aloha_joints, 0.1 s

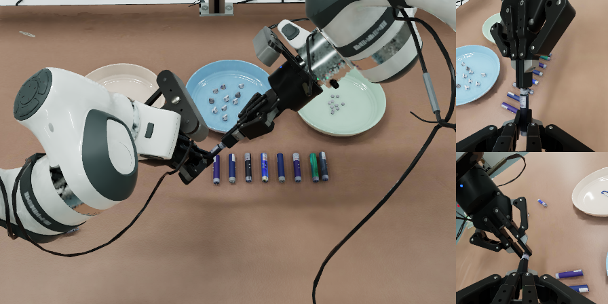R joints 24 37 8 -97 61 120 -85, 486 -19 151, -35 73 -58, 86 0 -52, 3. L joints -20 28 -32 -123 -56 183 76, 465 27 123, 26 -56 -79, -91 -42 0, 12. Camera -8 -2 854, 55 -1 -83, -1 -100 1
[-0.350, 0.488, -0.561, -2.141, -0.970, 3.196, 1.333, 0.14, 0.415, 0.638, 0.139, -1.695, 1.060, 2.100, -1.487, 0.03]

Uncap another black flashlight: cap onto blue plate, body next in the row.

[-0.382, 0.487, -0.511, -2.148, -0.993, 3.169, 1.249, 0.00, 0.398, 0.569, 0.104, -1.725, 1.012, 2.112, -1.446, 0.00]
